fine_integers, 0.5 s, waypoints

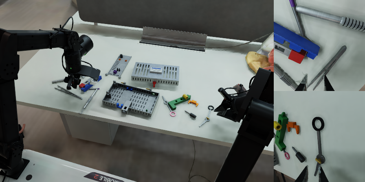R 394 -310 52, 24 57 -79, -21 -76 -61, 14. L 373 273 49, 7 17 -98, -98 -19 -11, 21. Camera -213 -181 690, 68 21 -70, 30 -95 0
39376,-31042,5198,-24631,3678,-2166,1414,37330,27262,4856,-22947,18759,717,2119

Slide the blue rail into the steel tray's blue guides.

39427,-31016,5240,-24606,3658,-2234,1496,42149,24575,6056,-31725,7065,-1540,2258
